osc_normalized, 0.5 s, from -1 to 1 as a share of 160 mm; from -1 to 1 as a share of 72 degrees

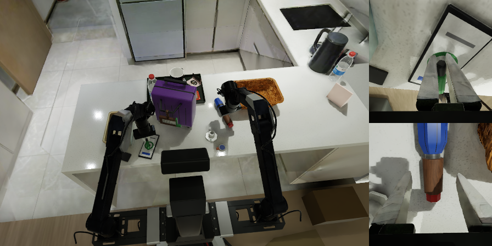R 509 -268 68, 31 -5 -95, 22 -97 12, 56. L 409 180 37, -4 0 -100, 19 -98 -1, 12. Camera -155 9 1018, 55 -3 -83, -9 -100 -2

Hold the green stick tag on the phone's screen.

[0.000, 0.000, 0.000, 0.000, 0.000, 0.000, -0.14, -0.018, 0.011, -0.020, -0.005, -0.003, -0.005, 1.00]
